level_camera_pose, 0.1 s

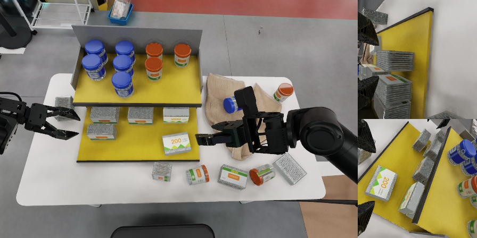R 117 652 277, -59 74 32, 75 36 56, 82. L -331 757 332, 77 64 7, -11 2 99, 55. Camera 866, 5 89 44, 100 -6 0
R529663319441574532575536556082 L417689333577564507489502599055

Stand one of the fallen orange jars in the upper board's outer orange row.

R531668315436572528566532568087 L414687331582556514478509597055
